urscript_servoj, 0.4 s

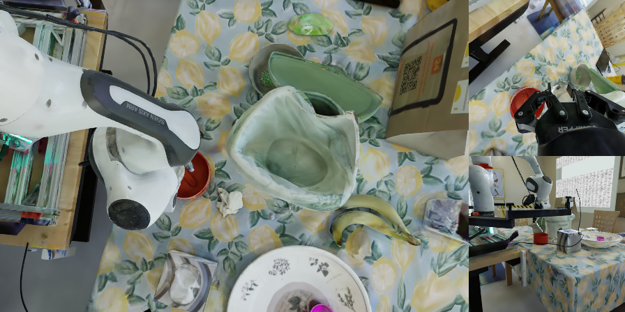R joints -34 3 14 -154 56 137 -19, 372 -25 176, 13 57 -81, 73 51 47, 44. Camera 499 -223 1265, -1 14 -99, 100 10 0
servoj([-0.5957, 0.0498, 0.2480, -2.6926, 0.9734, 2.3860, -0.3391])
rq_move(127)

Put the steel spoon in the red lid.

servoj([-0.6039, 0.1644, 0.2387, -2.6578, 1.0073, 2.4413, -0.4217])
rq_move(243)
